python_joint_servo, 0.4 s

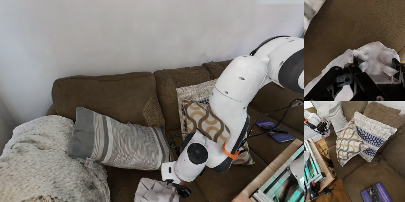R joints 48 57 2 -112 -69 172 13, 299 437 128, 16 3 -99, -96 -24 -16, 51. Camera 77 734 871, 69 -45 -57, -52 -85 5
arm.servo_j([0.836, 1.000, 0.032, -1.959, -1.207, 2.996, 0.231])
arm.gripper.move(0.051)

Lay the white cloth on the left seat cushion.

arm.servo_j([0.935, 1.153, -0.103, -1.859, -1.311, 3.076, 0.388])
arm.gripper.move(0.011)
